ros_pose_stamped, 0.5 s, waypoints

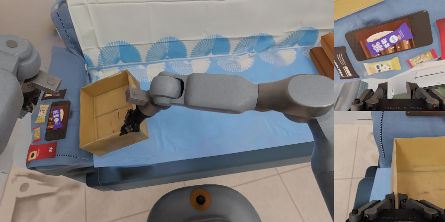R 451 305 169, -11 62 -78, 99 9 -7, 5. L 546 597 276, 12 45 -88, -97 26 0, 30. Camera 156 161 843, 48 -6 -87, -13 -99 0
right_pose: {position: {x: 0.4505, y: 0.3052, z: 0.1693}, orientation: {x: -0.645, y: -0.688, z: -0.200, w: 0.266}}
right_gripper: {position: 0.0051}
left_pose: {position: {x: 0.5461, y: 0.5968, z: 0.2758}, orientation: {x: -0.590, y: 0.771, z: 0.147, w: 0.191}}
left_gripper: {position: 0.0302}

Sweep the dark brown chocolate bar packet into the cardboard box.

right_pose: {position: {x: 0.4530, y: 0.3089, z: 0.1693}, orientation: {x: -0.646, y: -0.686, z: -0.205, w: 0.264}}
right_gripper: {position: 0.0000}
left_pose: {position: {x: 0.5896, y: 0.6214, z: 0.2558}, orientation: {x: -0.591, y: 0.770, z: 0.148, w: 0.191}}
left_gripper: {position: 0.0246}
